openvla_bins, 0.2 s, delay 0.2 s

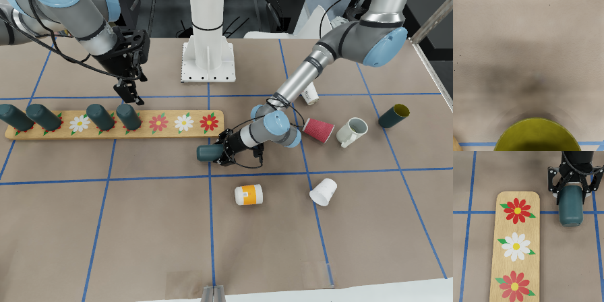R -255 -180 645, 18 40 90, 5 91 -41, 88. L -46 10 852, -69 33 65, 5 91 -41, 69. Camera 810, 5 -41 -91

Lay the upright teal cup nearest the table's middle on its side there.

128 128 128 128 128 128 255 128 128 128 128 128 128 255
